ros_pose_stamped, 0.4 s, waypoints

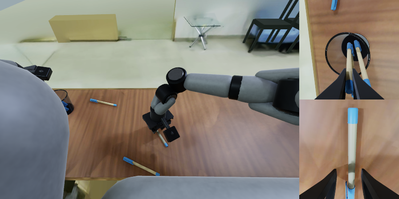R 407 32 12, 1 -2 -100, -49 87 -2, 35. L 496 481 141, 25 -26 -93, -97 0 -26, 8. Base. Camera 66 61 538, 70 1 -72, 1 -100 0
right_pose: {position: {x: 0.4065, y: 0.0321, z: 0.0122}, orientation: {x: -0.254, y: 0.967, z: -0.009, w: 0.004}}
right_gripper: {position: 0.0348}
left_pose: {position: {x: 0.4965, y: 0.4810, z: 0.1411}, orientation: {x: 0.682, y: -0.709, z: 0.182, w: 0.000}}
left_gripper: {position: 0.0085}
base: {forward: 0.0000, left: 0.0000, turn_left: 0.000}

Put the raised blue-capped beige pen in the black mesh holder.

right_pose: {position: {x: 0.4032, y: 0.0403, z: 0.0119}, orientation: {x: -0.259, y: 0.966, z: 0.001, w: 0.001}}
right_gripper: {position: 0.0000}
left_pose: {position: {x: 0.4964, y: 0.4806, z: 0.1374}, orientation: {x: 0.681, y: -0.710, z: 0.179, w: 0.000}}
left_gripper: {position: 0.0265}
